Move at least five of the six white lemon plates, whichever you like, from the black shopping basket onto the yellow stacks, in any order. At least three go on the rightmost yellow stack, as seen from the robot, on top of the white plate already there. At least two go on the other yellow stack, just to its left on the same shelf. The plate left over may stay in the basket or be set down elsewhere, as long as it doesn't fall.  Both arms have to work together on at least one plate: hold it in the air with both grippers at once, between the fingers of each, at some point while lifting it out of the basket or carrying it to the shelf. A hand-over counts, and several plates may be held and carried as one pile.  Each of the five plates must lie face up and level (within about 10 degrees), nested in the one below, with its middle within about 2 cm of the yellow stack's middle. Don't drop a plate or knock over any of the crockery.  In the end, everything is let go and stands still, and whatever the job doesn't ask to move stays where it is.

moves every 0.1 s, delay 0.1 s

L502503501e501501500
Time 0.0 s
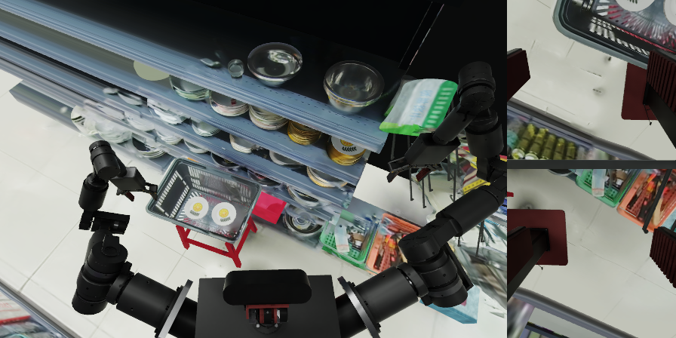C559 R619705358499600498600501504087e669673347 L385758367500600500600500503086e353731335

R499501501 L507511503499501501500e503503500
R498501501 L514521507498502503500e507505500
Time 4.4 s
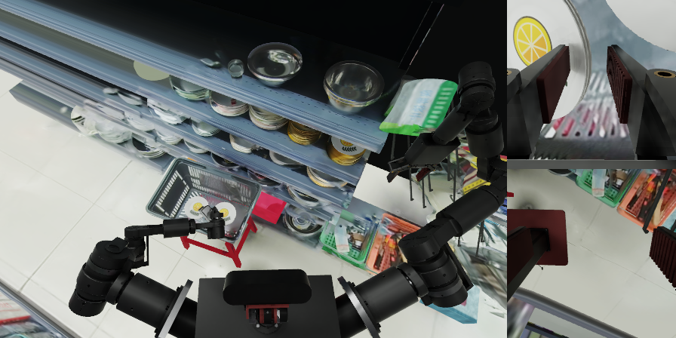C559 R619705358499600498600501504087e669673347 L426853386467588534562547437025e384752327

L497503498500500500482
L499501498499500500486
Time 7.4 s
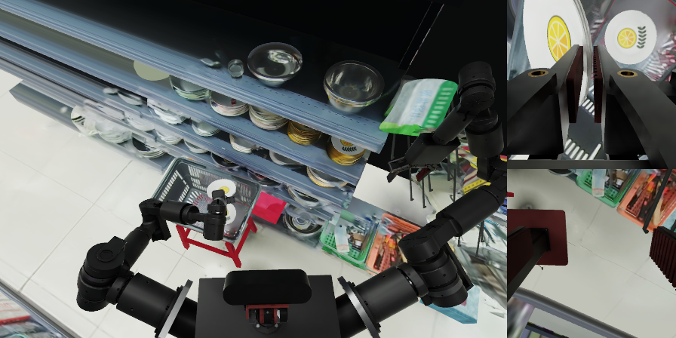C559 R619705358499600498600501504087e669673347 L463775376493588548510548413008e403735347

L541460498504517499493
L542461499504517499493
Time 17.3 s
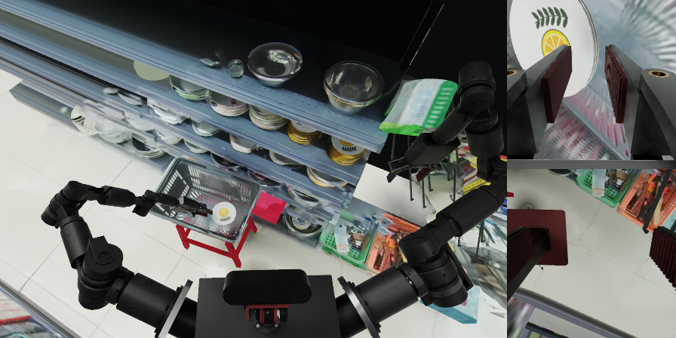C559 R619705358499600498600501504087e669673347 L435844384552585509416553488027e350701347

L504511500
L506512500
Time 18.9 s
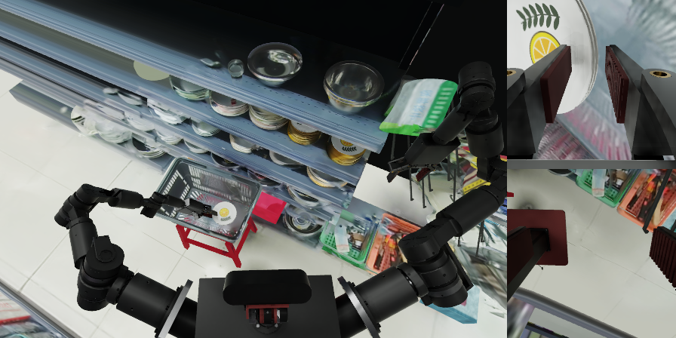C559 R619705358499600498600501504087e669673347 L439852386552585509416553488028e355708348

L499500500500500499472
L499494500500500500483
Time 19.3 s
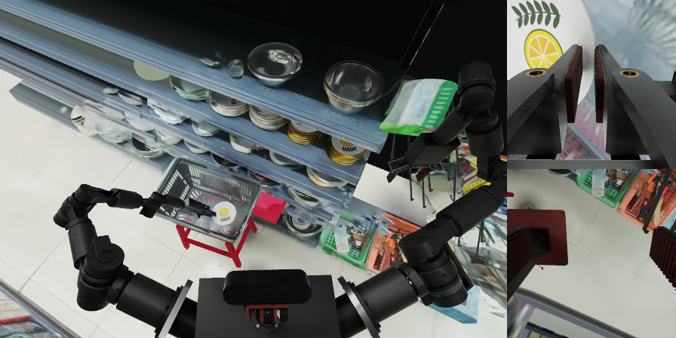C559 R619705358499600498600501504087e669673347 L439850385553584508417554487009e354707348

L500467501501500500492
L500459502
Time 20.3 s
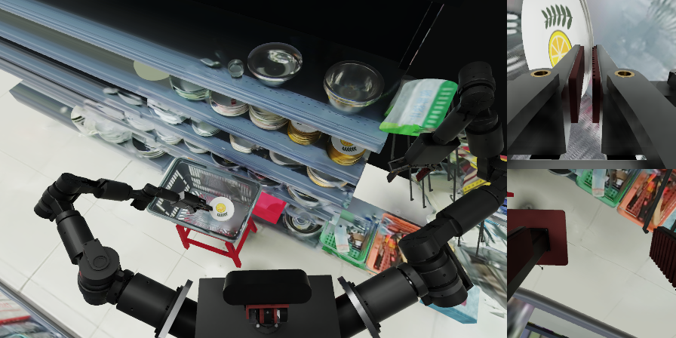C559 R619705358499600498600501504087e669673347 L438832386552585509416553487007e350690349

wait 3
L501493499500501498494
L502486498500501496495
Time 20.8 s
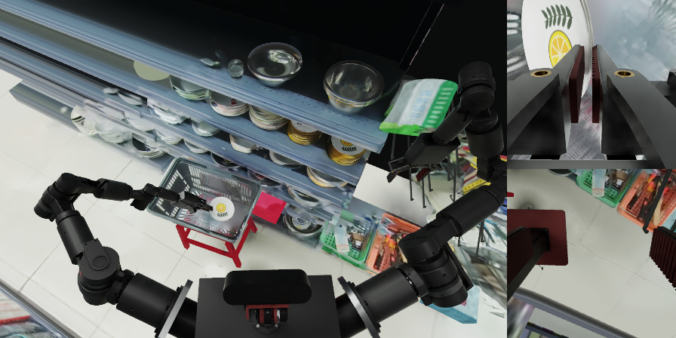C559 R619705358499600498600501504087e669673347 L439831386553584509416554488006e349690348

L504471497501501492495
L506459496501502488495
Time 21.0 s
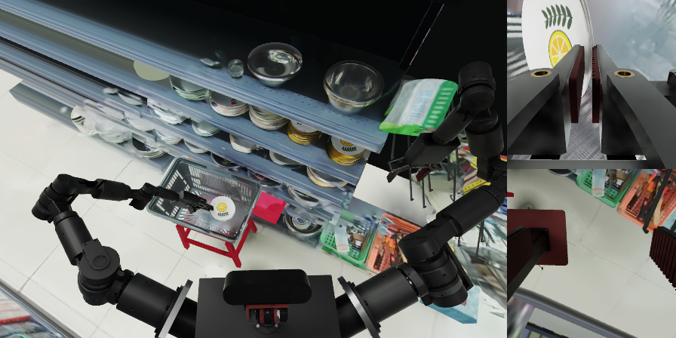C559 R619705358499600498600501504087e669673347 L440827385556582509418557490006e347689346

L509452496501502486495
L511449496501501486495
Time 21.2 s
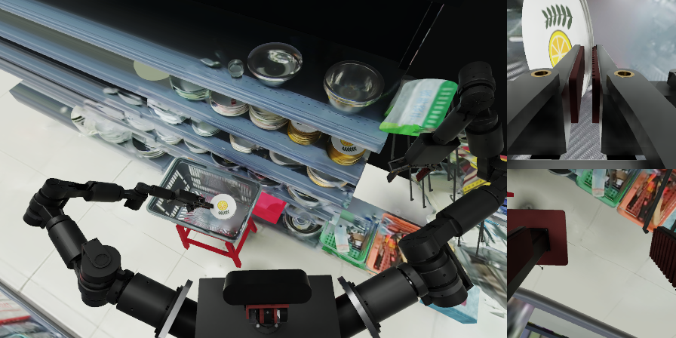C559 R619705358499600498600501504087e669673347 L442818384564576508424565493006e341688342

L516449495501501487495
L519451495501501488495
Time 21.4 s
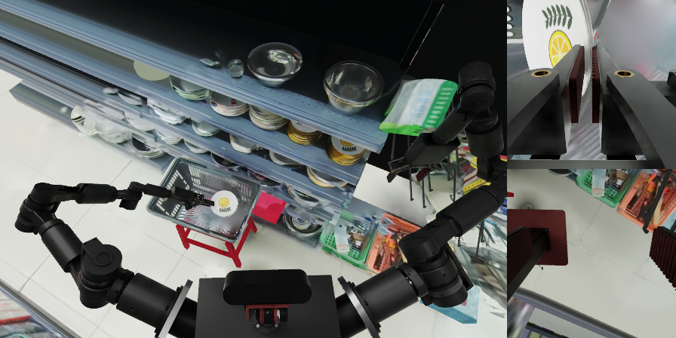C559 R619705358499600498600501504087e669673347 L446804383573568508433574494006e336685336

L524452495500501489495
L527454496500501490495
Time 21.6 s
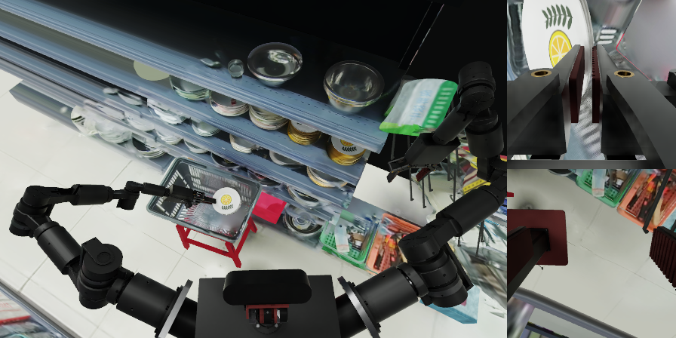C559 R619705358499600498600501504087e669673347 L449797382577563508437578495006e335684334

L531455495501502492495
L533457494501501493495
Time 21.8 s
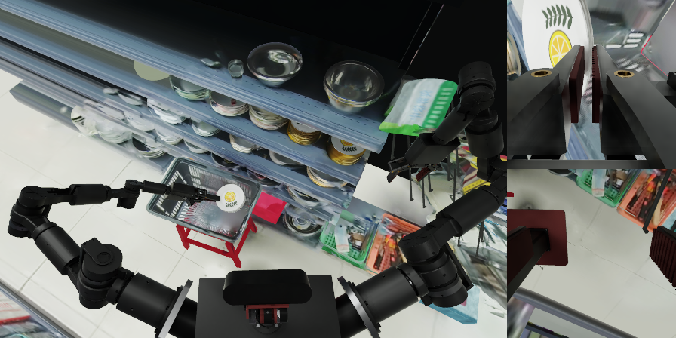C559 R619705358499600498600501504087e669673347 L455787381582557507443582496006e334683333

L536458494501501493495
L537459494500502494495
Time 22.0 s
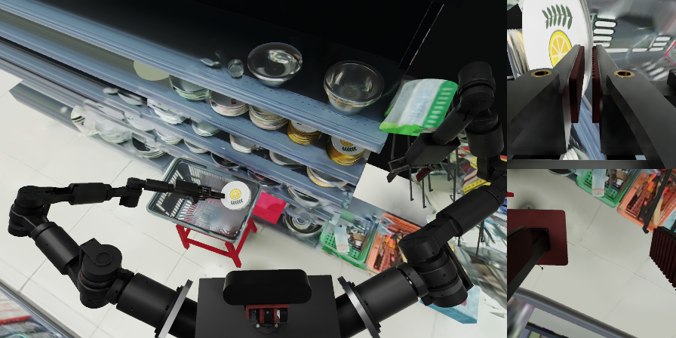C559 R619705358499600498600501504087e669673347 L464776380585552507448585497006e334681333

L539461494500502495495
L540461493501502495495
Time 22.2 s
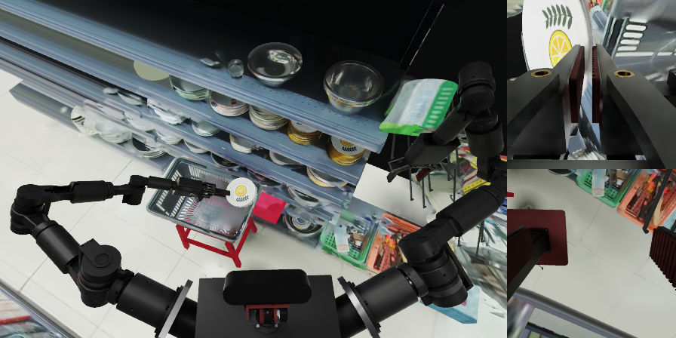C559 R619705358499600498600501504087e669673347 L472768379587549507451587497006e335680335

L541462492501502494495
L542463492501501494495
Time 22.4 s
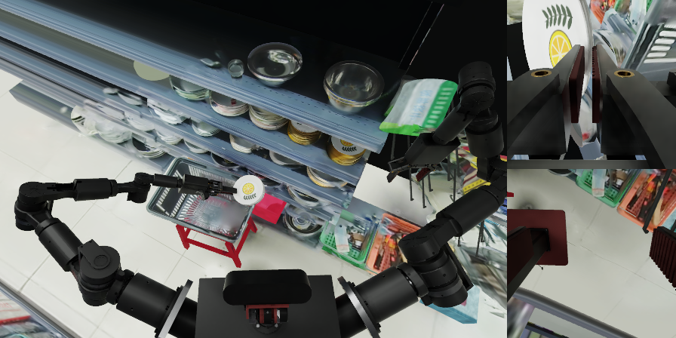C559 R619705358499600498600501504087e669673347 L478762378588547506453588498006e336680336

L542464491500501495495
L542464491500502495495
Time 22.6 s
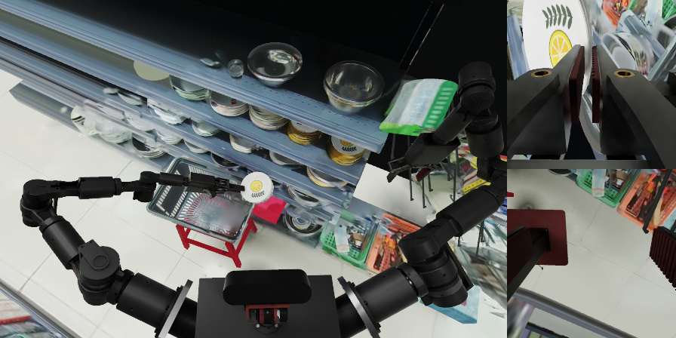C559 R619705358499600498600501504087e669673347 L487755377590543506457590499006e339681339

L543464491501502494495e515512514
L543465491500501493495e516515514
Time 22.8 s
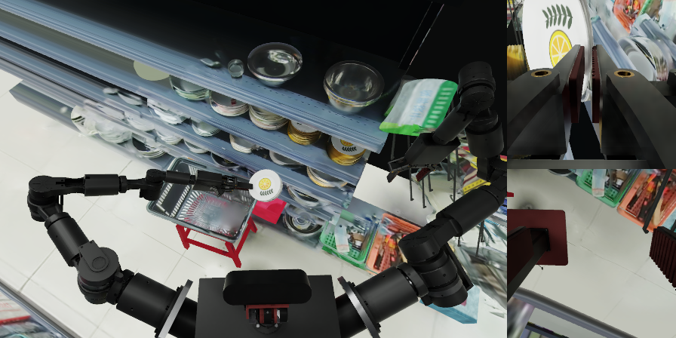C559 R619705358499600498600501504087e669673347 L496747375592539505461592499006e342682342

L542466490501501493495
L542466490500501493495
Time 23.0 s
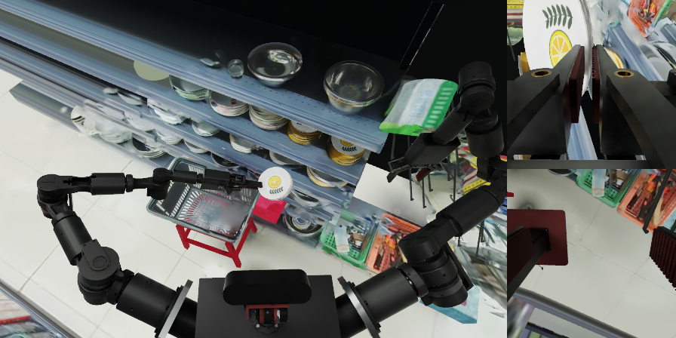C559 R619705358499600498600501504087e669673347 L505740374594535505465594500006e345685345

L543465490500502493495
L543465489500502493495
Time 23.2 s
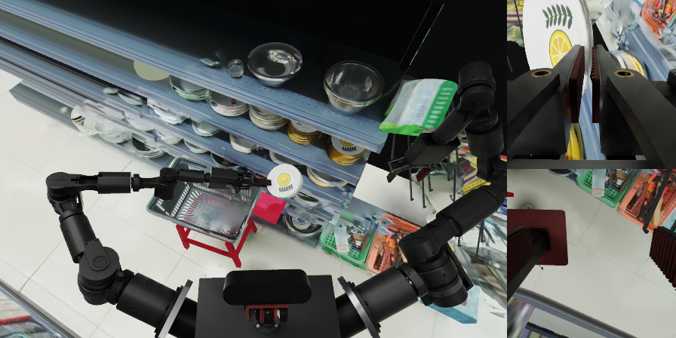C559 R619705358499600498600501504087e669673347 L516731371596529503471596500006e351688349

L543465490500502493495
L543465490499502492495
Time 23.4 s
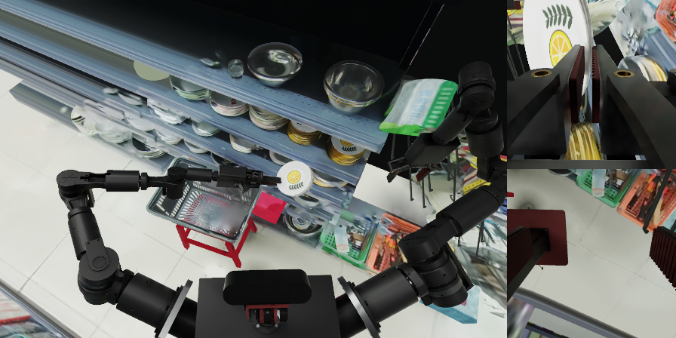C559 R619705358499600498600501504087e669673347 L525724370597524502476597501006e357691353

L540468490500501493495e530521513
L538470490500501493495
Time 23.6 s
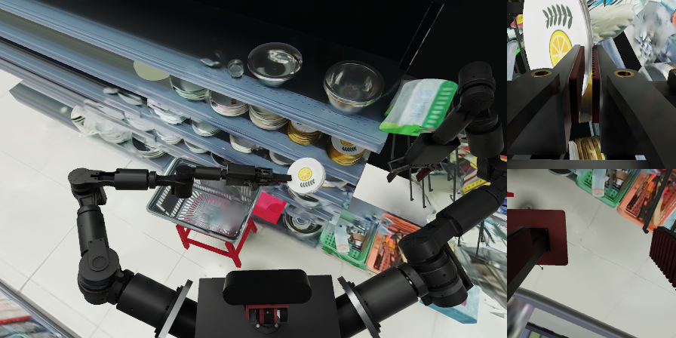C559 R619705358499600498600501504087e669673347 L533716368598519502481598500006e363695356

L527478493501501495495
L517487496499501497495
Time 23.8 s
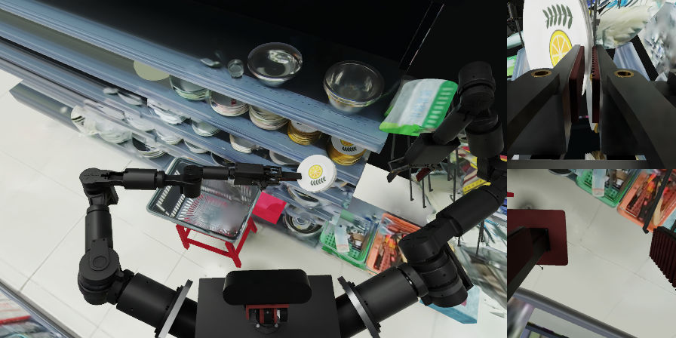C559 R619705358499600498600501504087e669673347 L538712367599515501485599501006e367697357

L508495498
L503498499
